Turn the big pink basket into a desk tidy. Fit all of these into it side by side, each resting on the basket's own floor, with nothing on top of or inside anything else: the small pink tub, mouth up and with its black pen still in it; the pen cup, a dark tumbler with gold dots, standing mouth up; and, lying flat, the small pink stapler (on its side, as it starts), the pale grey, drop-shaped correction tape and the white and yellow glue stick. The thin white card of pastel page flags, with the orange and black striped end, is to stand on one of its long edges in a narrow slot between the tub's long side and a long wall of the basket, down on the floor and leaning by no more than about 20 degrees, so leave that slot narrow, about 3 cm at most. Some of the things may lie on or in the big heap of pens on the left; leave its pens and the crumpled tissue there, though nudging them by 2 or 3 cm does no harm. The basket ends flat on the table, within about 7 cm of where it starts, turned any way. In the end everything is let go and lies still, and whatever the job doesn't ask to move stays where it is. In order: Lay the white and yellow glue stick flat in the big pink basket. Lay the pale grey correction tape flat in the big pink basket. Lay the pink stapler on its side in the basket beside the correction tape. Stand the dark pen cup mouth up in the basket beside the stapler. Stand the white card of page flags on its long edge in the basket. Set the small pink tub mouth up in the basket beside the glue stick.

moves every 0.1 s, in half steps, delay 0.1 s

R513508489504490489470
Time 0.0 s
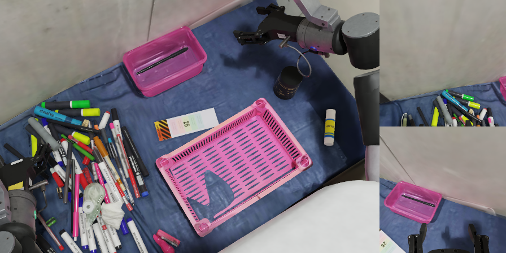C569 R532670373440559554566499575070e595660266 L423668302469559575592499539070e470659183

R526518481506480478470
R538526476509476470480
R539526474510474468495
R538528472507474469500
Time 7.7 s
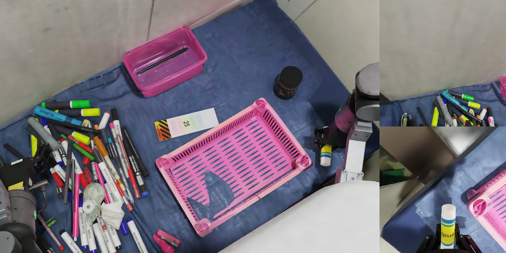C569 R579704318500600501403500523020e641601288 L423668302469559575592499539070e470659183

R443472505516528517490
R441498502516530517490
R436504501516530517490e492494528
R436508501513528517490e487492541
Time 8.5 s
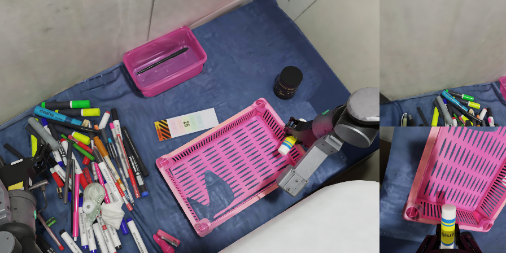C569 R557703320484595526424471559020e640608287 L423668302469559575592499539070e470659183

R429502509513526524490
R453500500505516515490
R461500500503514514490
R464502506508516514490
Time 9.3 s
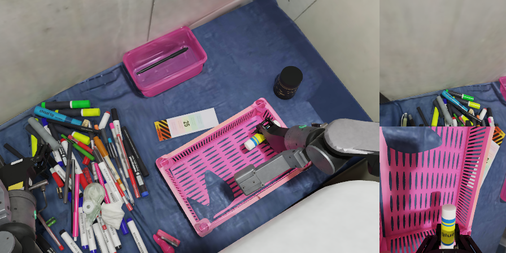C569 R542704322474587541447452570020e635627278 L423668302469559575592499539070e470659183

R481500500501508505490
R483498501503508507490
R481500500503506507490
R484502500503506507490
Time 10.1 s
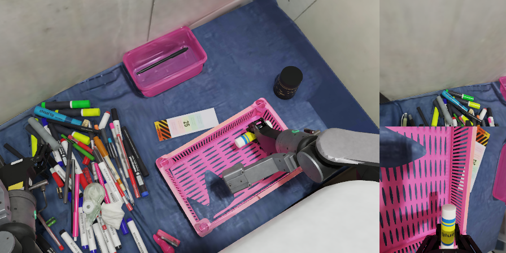C569 R537704322472585545455447572020e632633275 L423668302469559575592499539070e470659183

hold
R491520511
R486538520
R487538522
R489530519
R490524517
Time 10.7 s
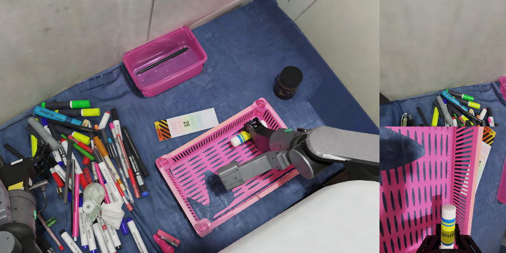C569 R535712326472585545455447572020e629637274 L423668302469559575592499539070e470659183

R490520513
R491514511
R493512508
R495510509
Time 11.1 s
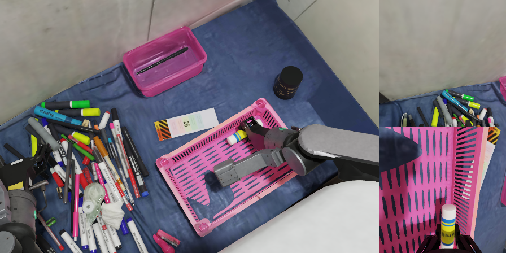C569 R534715328472585545455447572020e627639274 L423668302469559575592499539070e470659183

R495510509
R493510508
R494510506
R495506504
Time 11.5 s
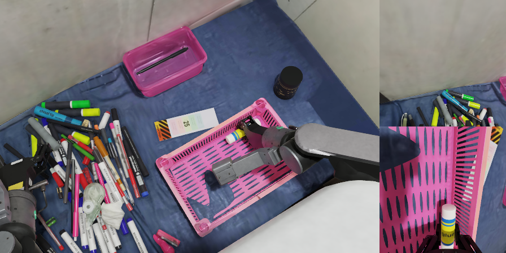C569 R533717329472585545455447572020e626640274 L423668302469559575592499539070e470659183

hold
hold
hold
hold
R500498500500500500514
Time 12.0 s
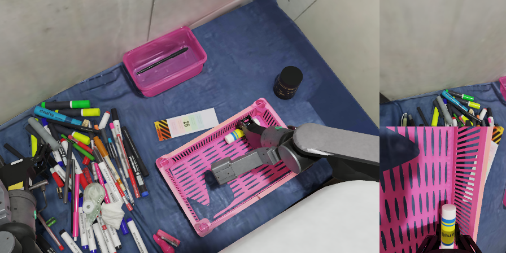C569 R533718329472585545455447572020e625641274 L423668302469559575592499539070e470659183

R500498500500500500505
hold
hold
hold
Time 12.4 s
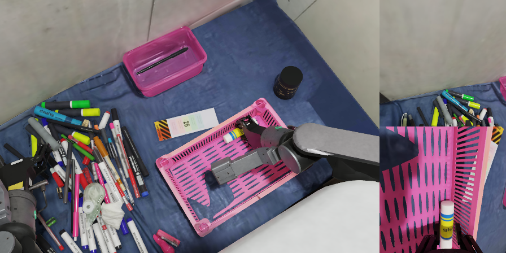C569 R533718329472585545455447572025e625641274 L423668302469559575592499539070e470659183

hold
hold
R500468500
R500436500
R498418503
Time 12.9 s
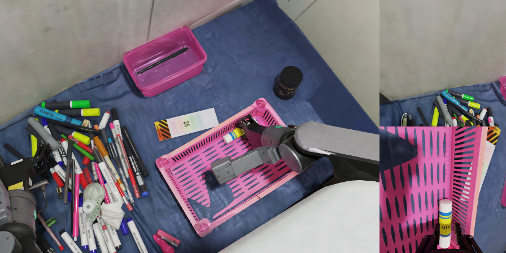C569 R533712329472585544456448573025e627639276 L423668302469559575592499539070e470659183

R501420503
R521440520
R543458537
R559470545
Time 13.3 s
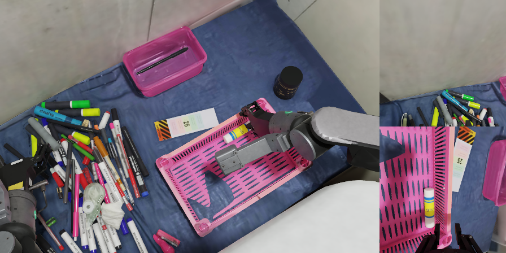C569 R536699332471585544456447572025e631632279 L423668302469559575592499539070e470659183

R539484528
R538484525
R546478532
R558470547
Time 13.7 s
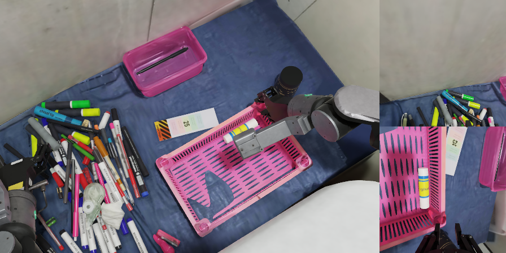C569 R544694339471585544456447572025e636625278 L423668302469559575592499539070e470659183

R543482529
R543484529
R548480533
R557476541
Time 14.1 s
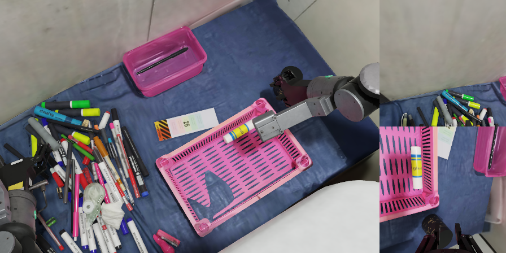C569 R553689346471585545455447572025e640619276 L423668302469559575592499539070e470659183

R543484529
R538488523
R532490521
R530490520
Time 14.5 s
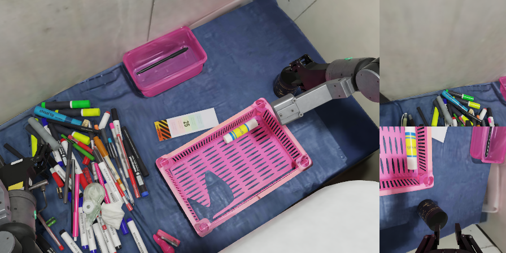C569 R560686351472585545455447572025e641617273 L423668302469559575592499539070e470659183

R525492517
R521494512
R517494510
R514496508
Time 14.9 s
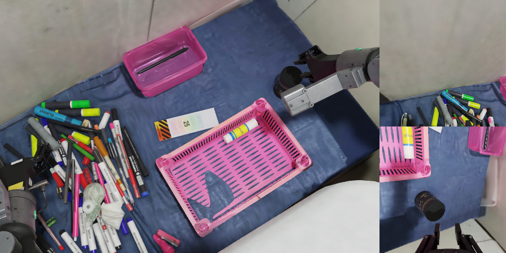C569 R563684354472585545455447572025e642616271 L423668302469559575592499539070e470659183

R514498508
R512498507
R512498507
R510498506
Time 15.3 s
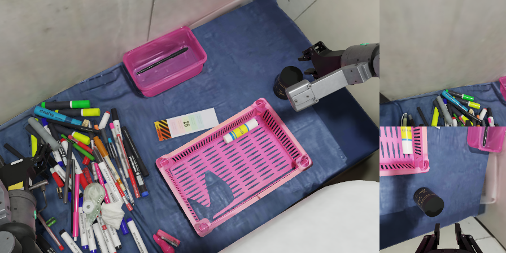C569 R565683356472585545455447572025e642616271 L423668302469559575592499539070e470659183

R508500502
R504502500
R504502498
R503502499
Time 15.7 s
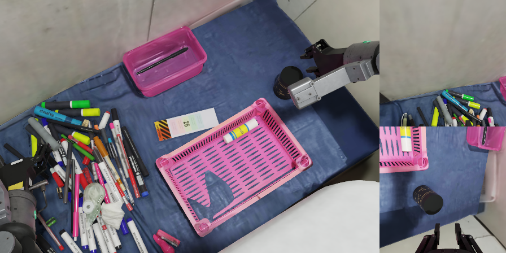C569 R566682356472585545455447572025e642616270 L423668302469559575592499539070e468658182

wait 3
L503504499490510508494
L507508497483520516494
L507508497480524521495
L507512497478526522500
L507512500478526522500e410458490
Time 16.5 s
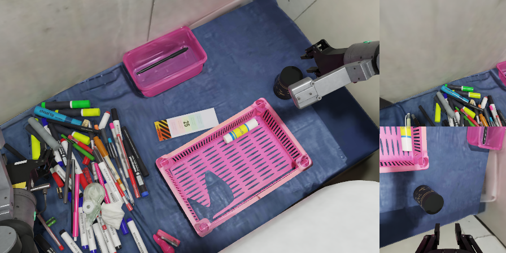C569 R566683356472585545455447572025e642616270 L425671301474565571596514523064e457654180

L505510499478526524500
L505510496478528524500
L507510497478528522500
L504510498478526522500
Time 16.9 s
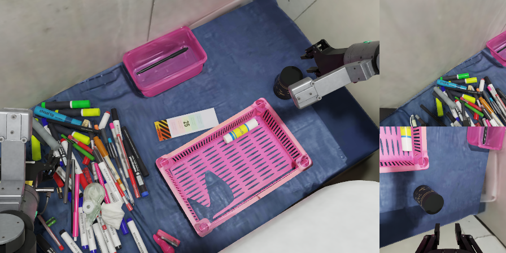C569 R566683356472585545455447572025e642616270 L427673301476572565595531501064e441645180

L504508498478526522500
L504508498479528520500
L504508498480530521500e432428520
L502508497481530519500e438426521
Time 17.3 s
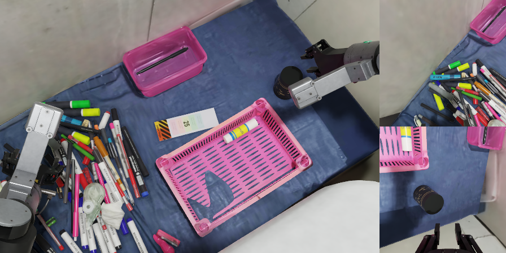C569 R566683356472585545455447572025e642616270 L429675300479578559588542477064e428634183

L502508497480530518500
L501508498480530518500
L503508499481532516500
L503506499481532516500
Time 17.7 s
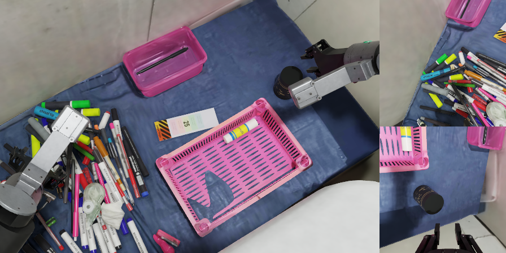C569 R566683356472585545455447572025e642616270 L431678299482584551575545451064e419622188

L501506498482530517500
L503506499483532516500
L504508498483532513500
L501508498483532513500
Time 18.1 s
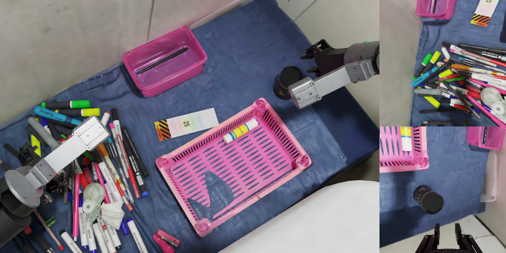C569 R566683356472585545455447572025e642616270 L432680299484588544556545430064e415614194

L503508499483532513500
L507508500484534511500
L507508500483534509500
L505510499483534509500
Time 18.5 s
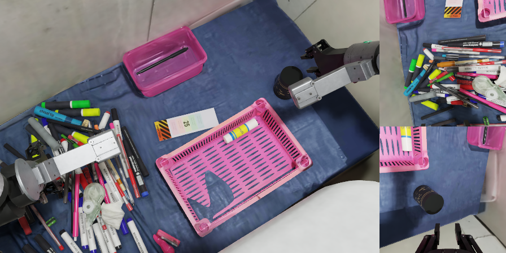C569 R566683356472585545455447572025e642616270 L434682298488592536533538414064e413609198

L504508500485534510500
L507510500484534507500
L507510500484534507500
L506508501484534507500
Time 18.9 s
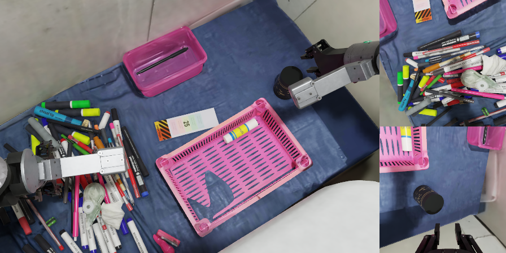C569 R566683356472585545455447572025e642616270 L435684297491596528508529405064e412606203

L507508500485536505500
L506510501488536504500e498474531
L505510499486534503500e498470531
L503508499485536505500
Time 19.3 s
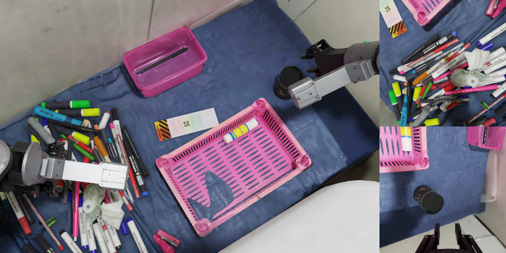C569 R566683356472585545455447572025e642616270 L437686296494598520482519403064e412604209

L504508500486536503500
L505510499487536502500
L505510499488536500500e504476533
L505510499488536500500e503470537
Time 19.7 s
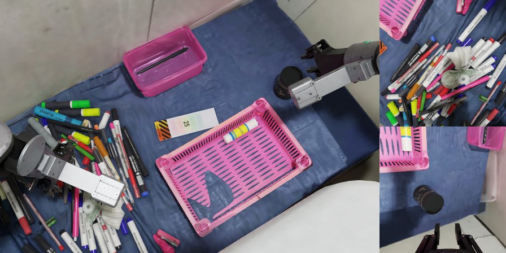C569 R566683356472585545455447572025e642616270 L439689296498599511457510410064e413601215

L503508499487536502500
L505510499488536500500
L507510500487536499500
L505510499488536497500e510476541
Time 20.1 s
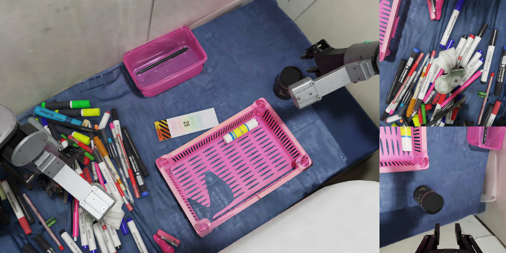C569 R566683356472585545455447572025e642616270 L441690295501600502434502425064e414597222

L507510500489538496500e512472542
L501510498489538498500
L504510500490536497500
L507510500491536492500
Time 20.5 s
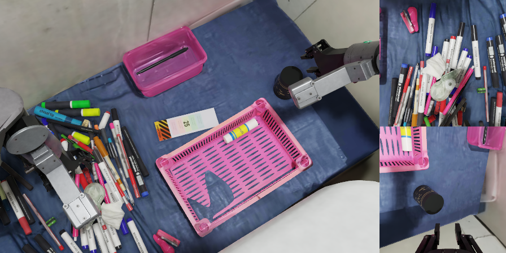C569 R566683356472585545455447572025e642616270 L442692295504600494416500446064e417594229

L507510500491534492500e516492535
L504508498493520496500e512486526
L501506498495522497500
L504508498492530493500
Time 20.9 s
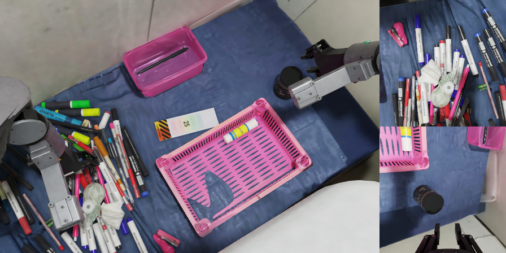C569 R566683356472585545455447572025e642616270 L443694294507599488407502464064e419594234

L505508499494520494500
L505504503498506499500
hold
hold
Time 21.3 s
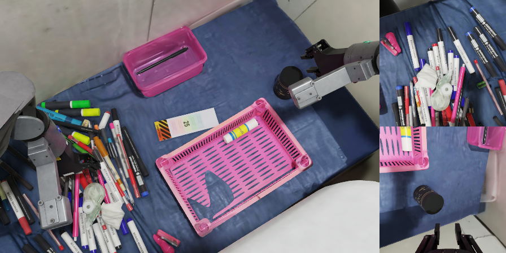C569 R566683356472585545455447572025e642616270 L444695294508599485404503472064e420595237

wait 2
L503504499496514495500
L505508499494530491500
L507506500494520494500
L510506499494520494500
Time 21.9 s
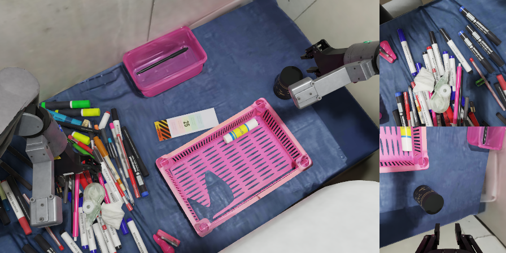C569 R566683356472585545455447572025e642616270 L445696294509598480401506484064e423595240

L508508498492530493500
L493502496494524499500e542436558
L486498496495512501500e525464532
L485498498
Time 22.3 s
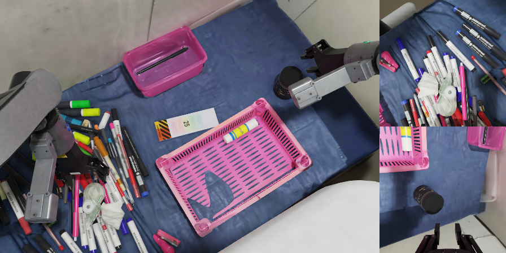C569 R566683356472585545455447572025e642616270 L447697294510597476401510497064e428588247

L494500499
hold
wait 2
L501504498502500501493
L502510497502500501493
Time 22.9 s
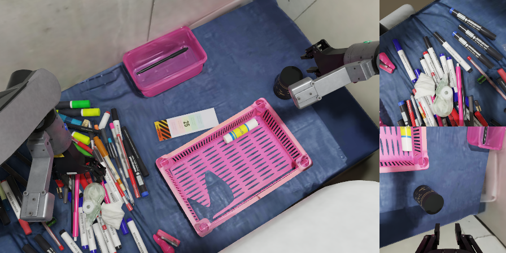C569 R566683356472585545455447572025e642616270 L446697294509597476400509497062e428587248

L501514494500500500495
L500516493
L502516492501500498500
L501516494
